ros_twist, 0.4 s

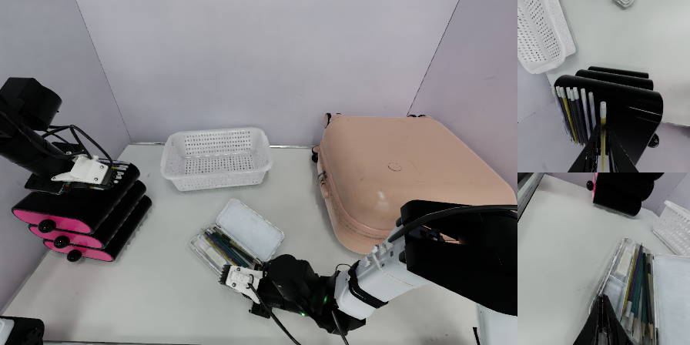R 171 52 26, 37 80 -47, 92 -24 31, 0. L 290 391 223, 37 -3 -93, -92 11 -37, 5. Camera -88 6 601, 75 0 -66, 2 -100 2

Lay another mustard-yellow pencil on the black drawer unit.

right_twist: {linear: {x: 0.000, y: 0.000, z: 0.000}, angular: {x: 0.00, y: 0.00, z: 0.00}}
right_gripper: {position: 0.000}
left_twist: {linear: {x: 0.000, y: 0.001, z: 0.000}, angular: {x: 0.00, y: 0.00, z: 0.00}}
left_gripper: {position: 0.000}
